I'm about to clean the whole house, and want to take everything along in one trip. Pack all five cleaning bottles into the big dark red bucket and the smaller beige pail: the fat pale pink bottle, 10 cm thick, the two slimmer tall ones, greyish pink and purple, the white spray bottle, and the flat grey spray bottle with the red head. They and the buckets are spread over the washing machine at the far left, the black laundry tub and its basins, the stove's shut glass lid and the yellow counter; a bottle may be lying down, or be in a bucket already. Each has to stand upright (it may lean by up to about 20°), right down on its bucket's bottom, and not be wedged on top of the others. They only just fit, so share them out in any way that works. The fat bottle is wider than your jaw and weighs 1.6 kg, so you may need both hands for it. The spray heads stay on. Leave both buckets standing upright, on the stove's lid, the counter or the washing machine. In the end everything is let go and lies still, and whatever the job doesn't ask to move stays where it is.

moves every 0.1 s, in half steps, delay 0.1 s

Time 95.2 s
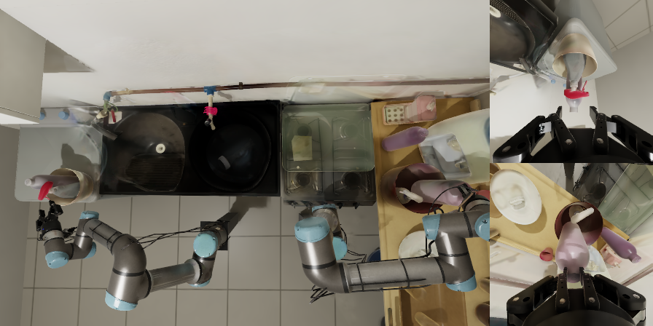C583 R683764242542587526447500585029 L230802225441541570425504434063

R498550502
R498550502
R498546502
R498546500
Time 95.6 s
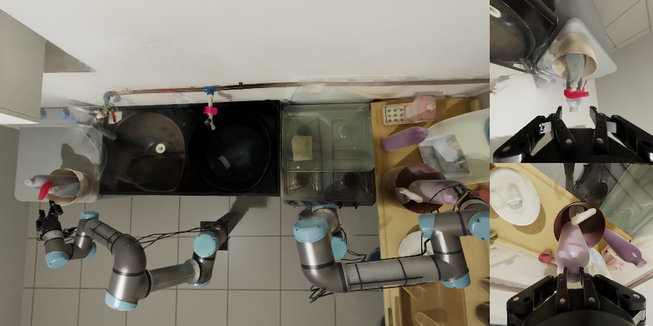C583 R683770242542587526447500585029 L230802225441541570425504434063

R498546500
R498548500
R498550500
R498550500
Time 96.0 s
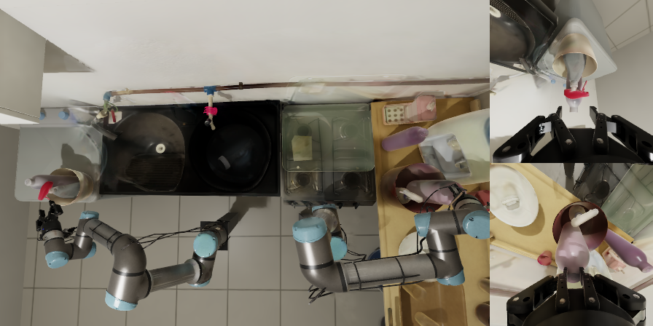C583 R683776242542587526447500585029 L230802225441541570425504434063

R498550500
R498550500
R498544502
R498544502
